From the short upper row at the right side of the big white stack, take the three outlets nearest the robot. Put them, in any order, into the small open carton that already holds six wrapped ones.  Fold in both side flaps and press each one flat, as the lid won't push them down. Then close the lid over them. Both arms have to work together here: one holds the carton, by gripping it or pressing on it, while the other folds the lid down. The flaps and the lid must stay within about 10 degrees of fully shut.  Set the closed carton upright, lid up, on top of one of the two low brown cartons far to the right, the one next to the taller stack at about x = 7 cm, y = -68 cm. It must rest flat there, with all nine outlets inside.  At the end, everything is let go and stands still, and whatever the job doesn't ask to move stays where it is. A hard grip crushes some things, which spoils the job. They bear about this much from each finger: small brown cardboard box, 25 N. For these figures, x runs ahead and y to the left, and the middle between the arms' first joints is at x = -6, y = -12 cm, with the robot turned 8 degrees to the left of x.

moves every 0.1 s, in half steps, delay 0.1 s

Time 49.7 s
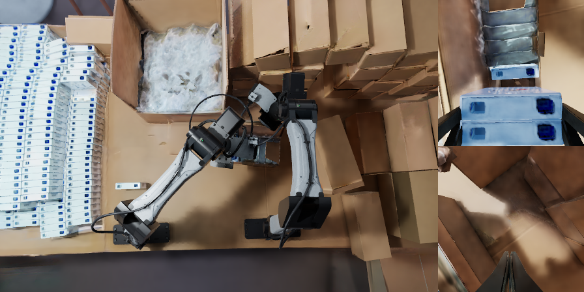C583 R536739306466592521557503582003 L511731276530595507488512401085

L494488500504494500490
L494488500
L496490500
L498488500
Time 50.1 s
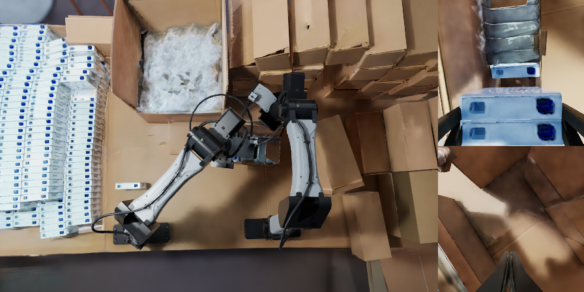C583 R536739306466592521557503582003 L510731276529595509490512401085

L498486498
L498488498
L500490498
L500496500
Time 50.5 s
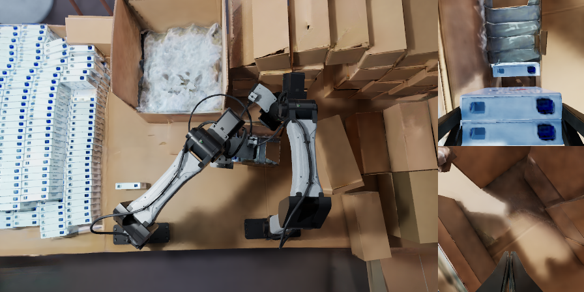C583 R536739306466592521557503582003 L510729276530595510491513401085

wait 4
L504508500
L506514498
L508516498498498500490
L510516498
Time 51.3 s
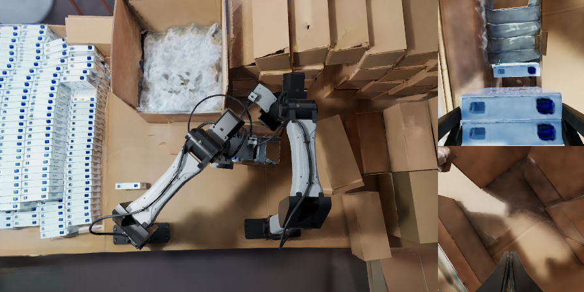C583 R536739306466592521557503582003 L510731275530595510490513401085

L510514500
L510514500
L508518500
L506518500
